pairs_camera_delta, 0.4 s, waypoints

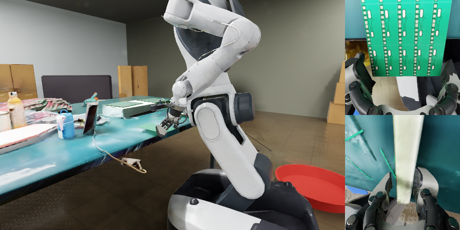R 99 -5 1390, -16 99 4, 57 6 82, 36. L -27 88 999, -34 83 45, 61 -17 77, 112. Camera 316, 0 -98 -21

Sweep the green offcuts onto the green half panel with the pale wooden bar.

R: position x=+5 y=-3 z=+15 rotation rx=+4.0 ry=+3.3 rz=-0.5 grip=-1 | L: position x=+0 y=+0 z=+1 rotation rx=+0.1 ry=-0.1 rz=-0.1 grip=-24
